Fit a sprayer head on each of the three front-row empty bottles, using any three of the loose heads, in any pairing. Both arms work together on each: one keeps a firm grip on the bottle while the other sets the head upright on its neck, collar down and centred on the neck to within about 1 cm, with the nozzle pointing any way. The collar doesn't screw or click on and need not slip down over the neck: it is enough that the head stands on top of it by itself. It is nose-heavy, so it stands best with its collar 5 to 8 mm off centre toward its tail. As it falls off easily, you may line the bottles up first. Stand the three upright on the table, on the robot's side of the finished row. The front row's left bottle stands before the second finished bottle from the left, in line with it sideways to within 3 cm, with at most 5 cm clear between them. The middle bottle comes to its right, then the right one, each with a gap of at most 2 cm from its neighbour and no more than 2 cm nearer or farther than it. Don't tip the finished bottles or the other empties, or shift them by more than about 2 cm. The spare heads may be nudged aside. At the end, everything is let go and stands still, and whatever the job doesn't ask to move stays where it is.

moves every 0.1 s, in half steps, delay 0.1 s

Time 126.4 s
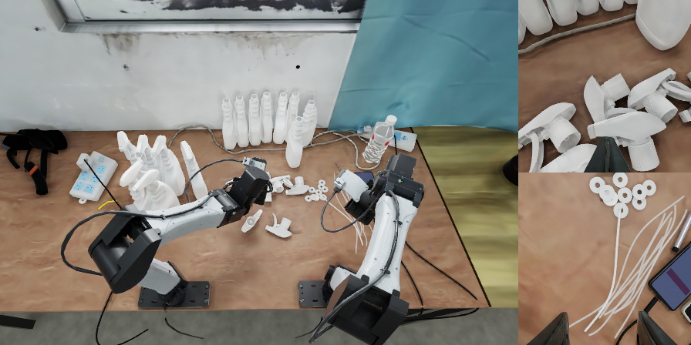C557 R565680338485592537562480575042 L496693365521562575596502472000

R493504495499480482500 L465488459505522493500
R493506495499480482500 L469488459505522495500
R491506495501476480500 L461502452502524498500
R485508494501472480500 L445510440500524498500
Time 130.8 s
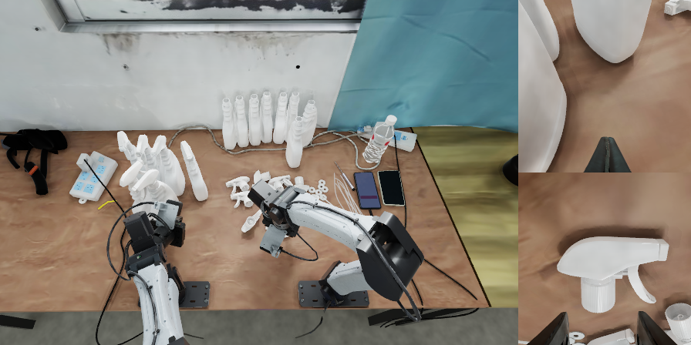C557 R519707334510596525409499542042 L438707339519562576597500476000

R516498510505500491500 L511496504508506499500
R517498507503500491500 L511496504508506499500
R517498507503500491500 L511496504508506499500
R517498507503502491500 L511498504508506497500
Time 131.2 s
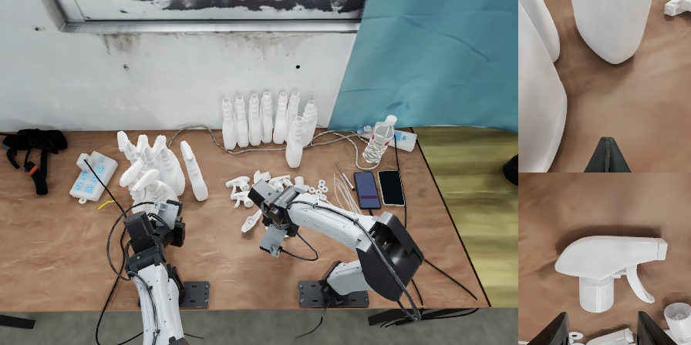C557 R519707334510596526409498541042 L438707339519562576597500476000

R517498507503502491500 L511498502506506497500
R517498507503502491500 L511498502506506497500
R517498507503502491500 L511500502506506497500
R517498507503502491500 L511500502506506497500
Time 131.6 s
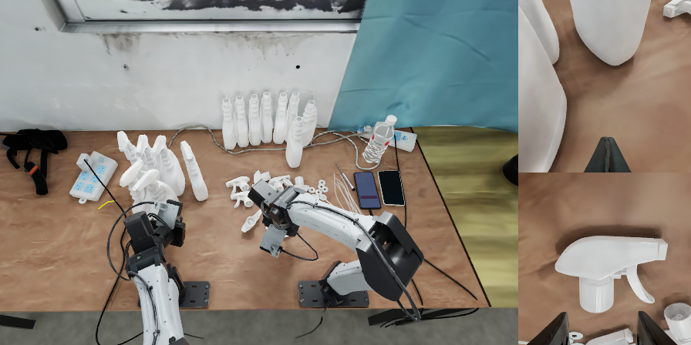C557 R519707334510596526409498541042 L438707340519561577597500476000

R517498507503502491500 L511500502506506497500
R515496506503502493500 L511500502506506497500
R511496504503500493500 L510500500506506497500
R508498501 L508498501504504499500
R506498499 L506496501
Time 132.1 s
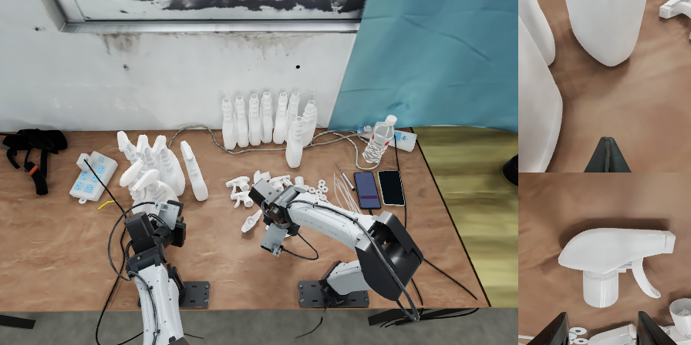C557 R520707335512596527409499542042 L439707340521561577597499475000

R506498499 L504498501
R504498497
R504498497
R504498497
R504498497
R504498497
hold
